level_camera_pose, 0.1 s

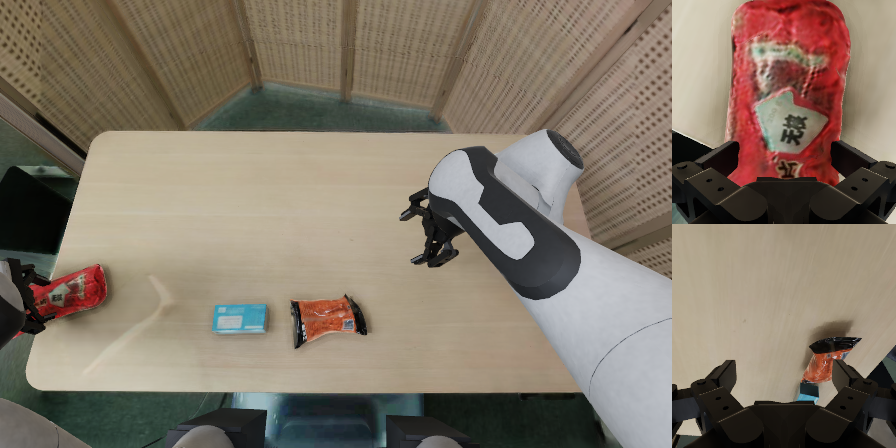R 152 700 237, -46 88 -9, 18 0 -98, 85. L -678 884 145, 23 97 10, 42 0 -91, 85. Camera 903, 0 93 36, 100 0 0
R538675309454588491518500402085 L331721286523597510542500409085

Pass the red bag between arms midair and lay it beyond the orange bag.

L330721286522597511546499411085
